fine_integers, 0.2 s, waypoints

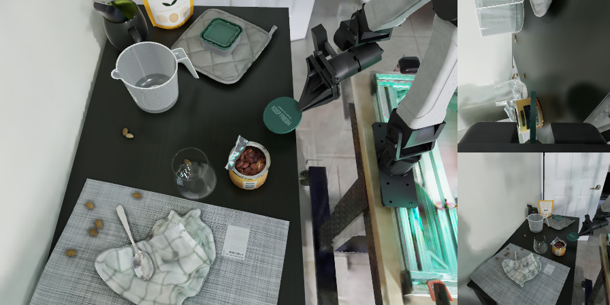R 199 -101 68, 85 40 -34, -32 -12 -94, 5. Camera 325 349 703, 4 -46 -89, -100 -8 0
19883,-10078,6802,-16667,10874,-7264,507

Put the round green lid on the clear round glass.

20263,-10506,7441,-16503,10626,-7585,99
